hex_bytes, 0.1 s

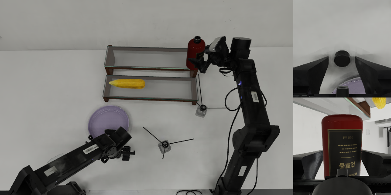R 192 646 551, -80 32 51, -56 -7 -83, 69. L -150 893 184, 0 100 9, -100 0 8, 52. Camera 906, -2 88 47, 100 2 0

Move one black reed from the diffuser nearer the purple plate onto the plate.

8957547738877D282FADB7EE7FA7828067F8800699
